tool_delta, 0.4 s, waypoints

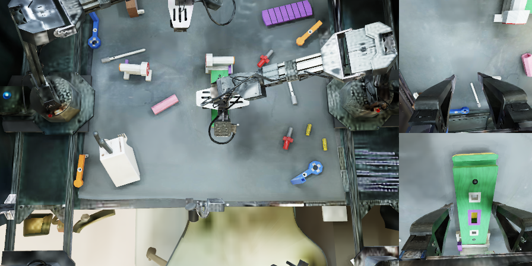R 59 1016 287, 2 100 9, -100 2 1, 62. L -68 911 504, -2 100 -4, 3 -4 -100, 37. Camera 1039, -1 98 18, 100 1 0

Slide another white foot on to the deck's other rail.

R498504468498500519501 L467492506495500481507
